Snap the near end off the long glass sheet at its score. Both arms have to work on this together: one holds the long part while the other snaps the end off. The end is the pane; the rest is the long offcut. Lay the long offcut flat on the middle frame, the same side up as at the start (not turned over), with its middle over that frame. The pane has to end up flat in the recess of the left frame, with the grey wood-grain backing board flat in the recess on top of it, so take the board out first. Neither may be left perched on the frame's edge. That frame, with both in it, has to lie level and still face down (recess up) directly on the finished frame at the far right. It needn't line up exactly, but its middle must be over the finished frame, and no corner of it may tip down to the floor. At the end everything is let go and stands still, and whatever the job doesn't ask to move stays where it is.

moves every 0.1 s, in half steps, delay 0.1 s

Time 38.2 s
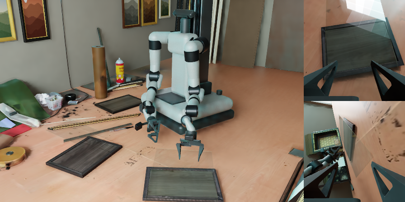C520 R507697641524540412490591539089e504638758 L545695574487580441403501522090e564641682

hold
hold
hold
hold
hold
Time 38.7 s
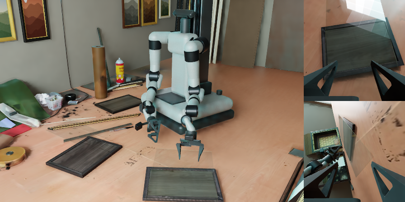C520 R507697641524541412489591539089e504637758 L545695574487580441403501522090e564641682

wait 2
R500508500498496500500 L498510498500500500460
R500516498496494499500 L496520497500500500460
R499522494492494498500 L493532493500500500460
R500522492492492498500 L492536490500502500460
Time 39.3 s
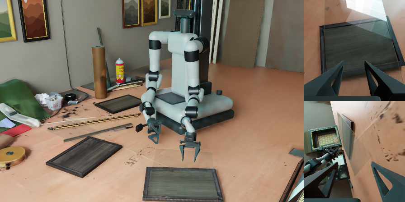C520 R509701641528540413489592538089e503636755 L544699574487580442402500522039e563640681

R495512493494496499500 L492524490498502500462
R494502491 L496516489496502501478
R496502489 L496518489
R496504491496500499500 L495520493
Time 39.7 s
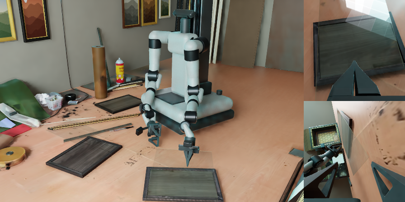C520 R509704640531538413488592536089e502635751 L543705573487580442403500523000e562639679

R493502493 L493516495
R495498493 L491508492
R495498493 L494506491
R495500495496500501500 L495506493
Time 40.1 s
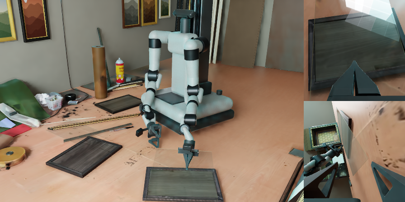C520 R510705639531538413488593536089e502634749 L542708572486580442403500523000e562638678

R495500495 L497508493
R493500493 L495508495
R493498493 L495506495
R493496495 L497502495
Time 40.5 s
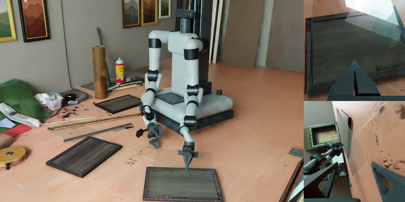C520 R510706639532538413488593536089e502634748 L542710572486580442403500523000e561638677

R494496497 L497498495
R494496497 L499496496
R496498499 L499498496
hold
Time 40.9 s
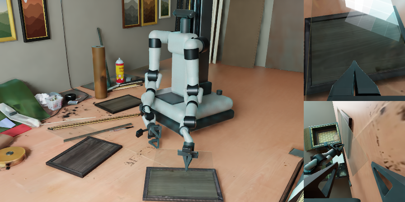C520 R509706639532537413488593535089e502634748 L542710572486580441403500523000e561637676

hold
hold
hold
R498502498498498500500
R499504496
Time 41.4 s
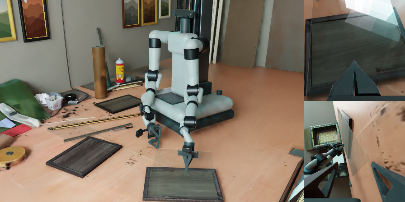C520 R509706638532536412488593534089e502633747 L542709572486580441403500523000e561637676

R497506493500494500500
R499502485500490500500
R502498480500494500500
R507492475
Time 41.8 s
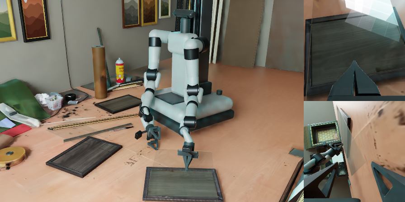C520 R508707637535536414486593534089e500630742 L542709572486580441403500523000e561637676

R512496482
R505500487
R500498488
R503494484
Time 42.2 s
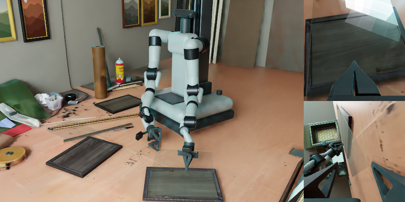C520 R510707634535536414487593534089e501627737 L542709572486580441403500523000e561637676

R505494485
R502496490
R503496493
R502498490
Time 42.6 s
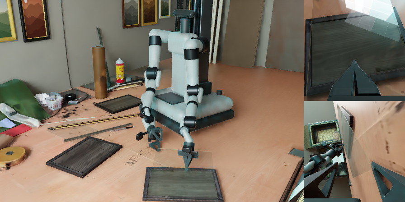C520 R511707632535536414487593534089e501626734 L542709572486580441403500523000e561637676

R502500492e499490482
R502496492
R501496494
hold
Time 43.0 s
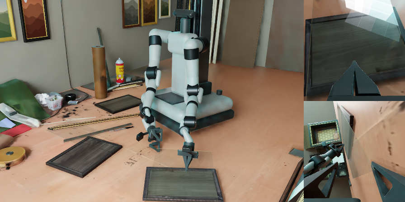C520 R511707631535536414487593533089e501625732 L542709572486580441403500523000e561637676

hold
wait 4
R499498496
R501498494
R507498487 L500502500
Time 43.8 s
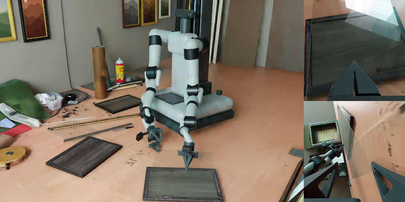C520 R510707631535536413486593534089e501624731 L542709572486580441403500523000e561637676

R511500484500502498500 L500506500
R520496481 L500510500
R527500485501502494500 L500512500
R517498487 L500508500
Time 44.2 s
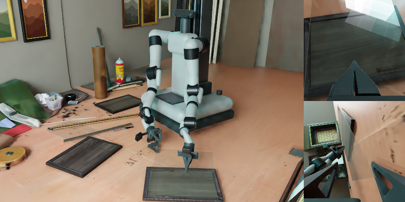C520 R510707628533537413486593534089e503625729 L542711572486580441403500523000e561637676

R515494485 L498506500
R515494487498502498500 L498506498
R515494485 L498508500
R512498488 L500506500
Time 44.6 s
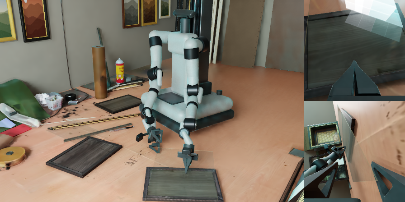C520 R511706626533537413486593534089e505625729 L542713572486580441403500523000e561636675

R510498488 L498506500
R513492486498502498500 L498508500
R513490486 L500508502
R512494492 L499508506
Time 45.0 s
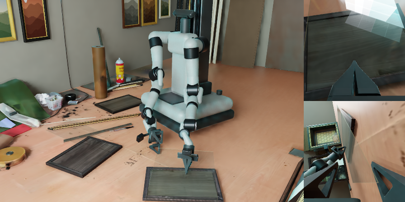C520 R512706625532537413486593535089e507626728 L542713570486579440403501523000e561636674

R509498496 L499504504
R509500498 L499504504
R509500498 L499504504
R509498498 L499504504
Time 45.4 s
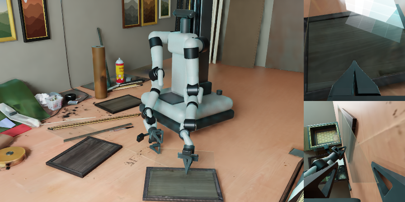C520 R512706625532537413486593535089e507626727 L542713570486579440403500523000e561636674

R507498497
R504500501
hold
hold
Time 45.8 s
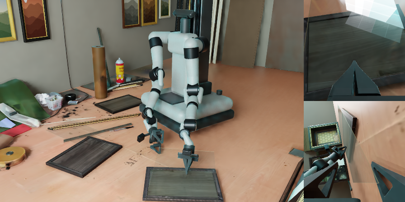C520 R512706624532537413487593534089e508626728 L542713570486579440403501523000e561636674

hold
hold
R500498502499500496460
R498496502497502493460
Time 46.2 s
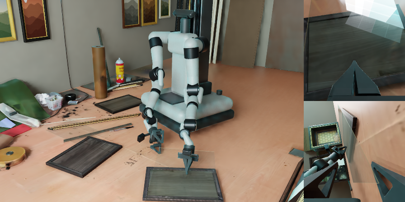C520 R512706625532537413487593535077e507626728 L542712570486579440403501523000e561636674

R498490502494502489460 L499504504
R497486504492502486460 L500512508
R495486503490502486460 L498512508
R495484505490502486474 L502514513
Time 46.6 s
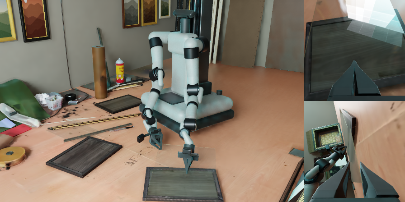C520 R512706626534532412495594533008e507627728 L542710568486577438403501523000e561636673

R492478498490504486493 L503518515
R495488503494500489500 L504522519506500499500
R493492503495500493500 L506524520506500499500
R493492497 L506524522506500499500
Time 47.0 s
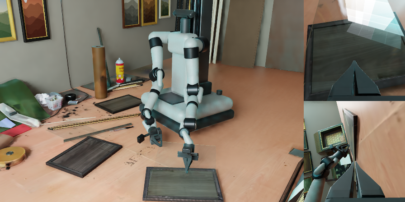C520 R511703627535525410503596528003e507627729 L542712570487578439403501523000e561636673

L504510509
L498496498
L498496498
L498496498
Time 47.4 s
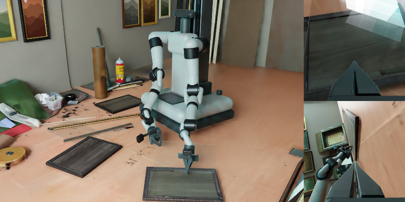C520 R512703626535525409504596528002e507627729 L542713571487579440403501523000e561636674

L498496498
L498498498
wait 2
R499500504
R499500504
R498502508 L500496498
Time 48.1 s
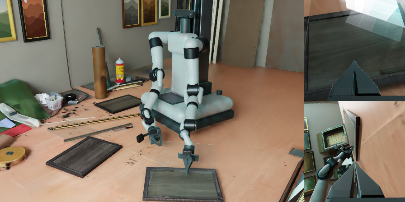C520 R512703627534523409505596527002e506627729 L542713571487579440403501523000e561636674

R498500512 L500494498
R499500514 L500486500
R493502517e494510523 L500480500
R487502514e507522528 L500478502
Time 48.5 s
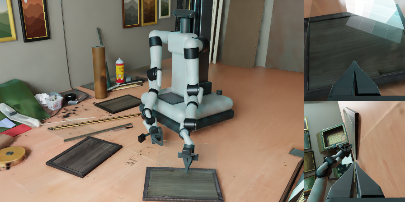C520 R513702628535524409504596527002e504627731 L542710570486579440403501524000e561637675

R492502511 L503480505
R510512514503500494498 L510464502
R513508509 L515446499
R511500504 L517432495
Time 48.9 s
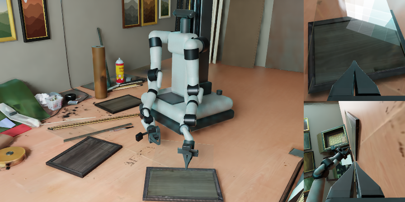C520 R510702629533524409503596526002e504629735 L542703571486579441403500524000e562638677

R511498506 L517430497
R511500506 L516446501
R512492510498498500498 L516444499
R512480512494498499498 L518438499
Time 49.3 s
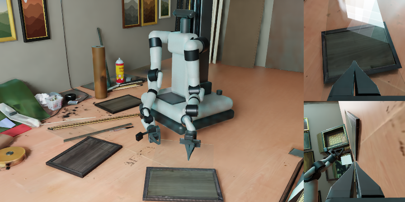C520 R510700630533523409502597525002e505631738 L545689571486580441403500523000e564639679

R511484514494498497498 L515448497
R498484522493500497498 L509462496
R491474525490500498498e509524547 L508470500
R469476533488500498498 L508482500
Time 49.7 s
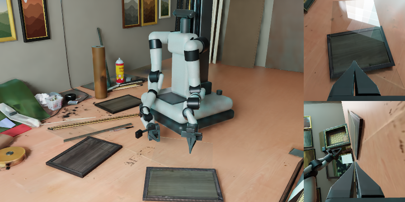C520 R508697633533519407500598520002e506635745 L546683571486580442403500523000e565639679

R459488543488498498498 L503488494
R467490532491498496498 L503498496
R454484528490500498498 L502498498
R447470522484500499498 L502496498
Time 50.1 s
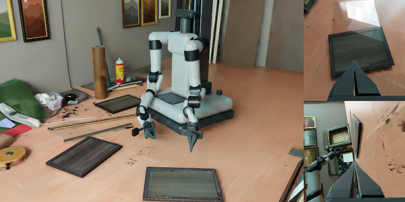C520 R502699642534516407501599517003e504637751 L546682571486579441403500523000e565639679

R447470520484500499498 L503496496
R455480520490500500498
R468484518492498500498
R472484517492498498498
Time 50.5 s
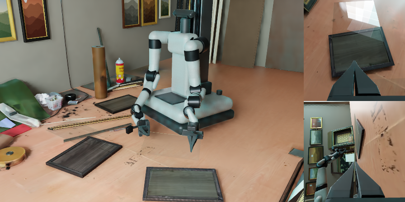C520 R493696647534509406500600510003e499635754 L546681571486579441403500523000e566639679

R473484513492500498498
R478484508492500498498
R485486503494500499498
R485486503
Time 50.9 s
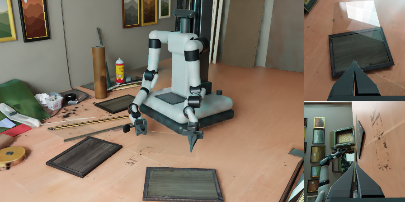C520 R490696649534507406500600508003e498635755 L546681571486579441403500523000e566639679

R487484502494500497498
R485482501493500497498
R486482499494498499498
R488482500
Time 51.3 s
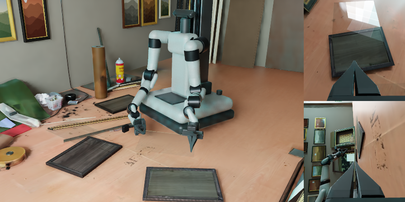C520 R488696651534506406500600507003e497634755 L546681571486579441403500523000e566639679

R488482500
R490482498494500497498
R493482495493500497498
R497484493
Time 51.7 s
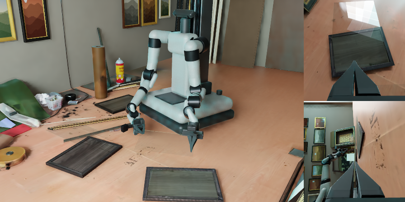C520 R486696652534505406500600506003e496634755 L546681571486579441403500523000e566639679

R498482491
R498482491
R498482491
R495486493
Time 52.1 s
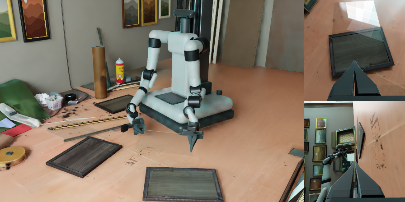C520 R486695651534504406501600505003e495633755 L546681571486579441403500523000e566639679

R499490496
R500496498
hold
hold
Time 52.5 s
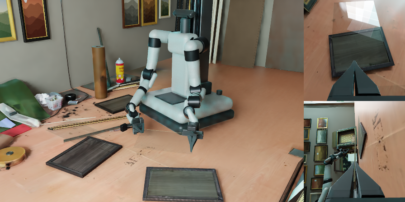C520 R486694651534503406501600504003e495633755 L546681571486579441403500523000e566639679

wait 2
R494498509
R485494515
R465486532
R453482546
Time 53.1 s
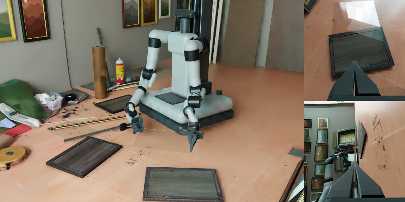C520 R482692655534502406502600503003e493633758 L546681571486579441403500523000e566639679

R463488534
R462492538
R457482543
R446480549
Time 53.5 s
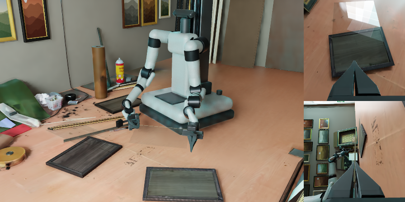C520 R475689662535503406502600504003e490632764 L546681571486579441403500523000e566639679

R441480552
R445478553
R448476547
R444476548
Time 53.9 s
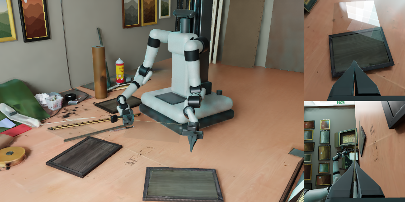C520 R466686671535503406502600504003e487630770 L546681571486579441403500523000e566639679

R444476550
R444476548
R444478550502502502498
R447480555
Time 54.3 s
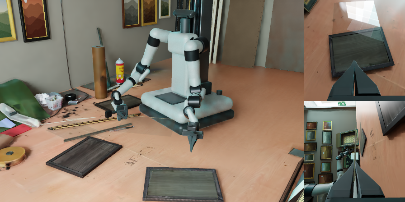C520 R456681681534503406501600504003e482625775 L546681571486579441403500523000e566639679

R449482555
R451478556504504503498
R450476558506506503498
R458480559506506501498
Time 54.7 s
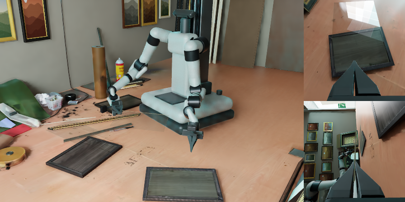C520 R447676690532504405500600504003e479622780 L546681571486579441403500523000e566639679

R467494567510508500498
R470492570512510500498
R471490568510510502498
R478500573512508500498
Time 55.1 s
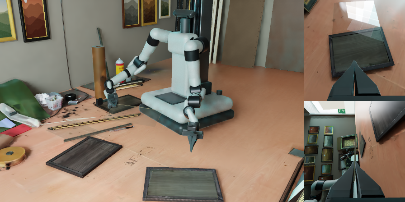C520 R439670701527508404498600508003e478619789 L546681571486579441403500523000e566639679

R477500575515508499498
R476494571512508500498
R474492570512510502498
R476494573512510500498
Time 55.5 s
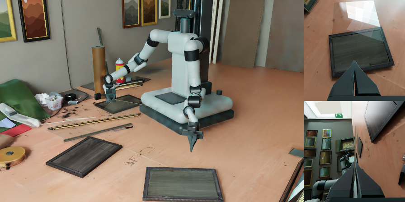C520 R432666715520514403498599514003e479614799 L546681571486579441403500523000e566639679

R478498573513508498498e502470545
R478496573512508500498e500466543
R474490574512510502498
R477494569512510500498
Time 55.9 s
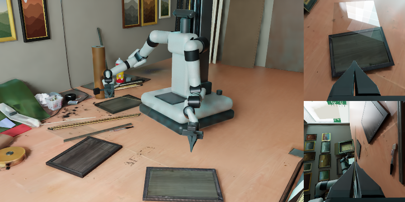C520 R427663728514519403499598519003e479609807 L546681571486579441403500523000e566639679

R474496570512510500498
R474494572512508502498
R475490568512508502498
R475486568510508500498
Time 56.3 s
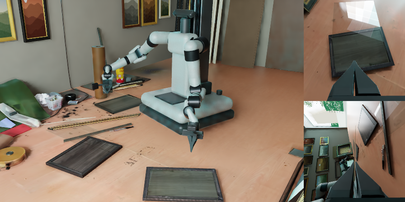C520 R422660739508525403498597524003e480604812 L546681571486579441403500523000e566639679

R475486568510508500498
R477490567510510500498
R485498548508508500498
R488504540508506500498
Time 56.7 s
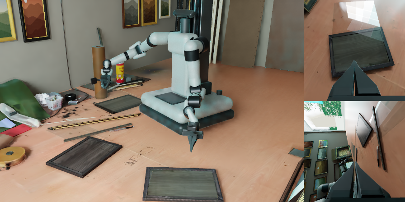C520 R417656749503529404499596529003e480599815 L546681571486579441403500523000e566639679

R489504539506504499498
R489500539506504499498
R489498537506504499498
R490496529506504501498
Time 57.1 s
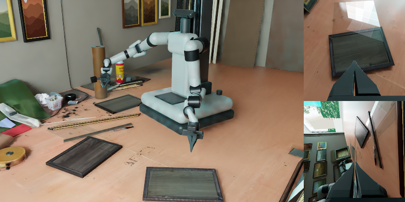C520 R415656754501531405500595531003e480597816 L546681571486579441403500523000e566639679

R494498521
R497504518
R499504516
R497502518504502499498
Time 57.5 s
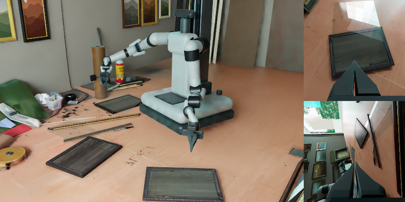C520 R414655756500532405499595532003e479596817 L546681571486579441403500523000e566639679

R496504520
R494502519
R496502520504504499498
R495500515
